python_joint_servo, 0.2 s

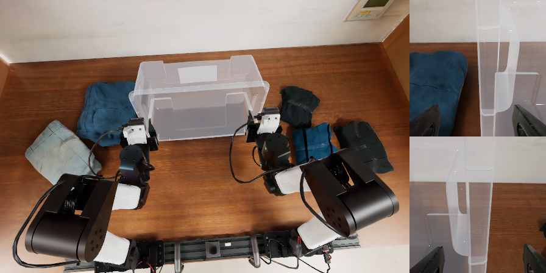R joints 17 103 20 71 18 2, 398 -178 120, 98 -1 -20, -1 -100 2, 59. L joints -13 100 18 71 -16 -1, 389 210 119, 97 7 -21, 6 -100 -4, 59. Camera 72 24 792, 36 -3 -93, -7 -100 0
right.servo_j([0.299, 1.799, 0.356, 1.241, 0.306, 0.030])
right.gripper.move(0.059)
left.servo_j([-0.235, 1.738, 0.307, 1.241, -0.284, -0.017])
left.gripper.move(0.059)

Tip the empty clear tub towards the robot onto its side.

right.servo_j([0.296, 1.784, 0.360, 1.251, 0.285, 0.040])
right.gripper.move(0.060)
left.servo_j([-0.233, 1.732, 0.326, 1.251, -0.234, -0.021])
left.gripper.move(0.060)
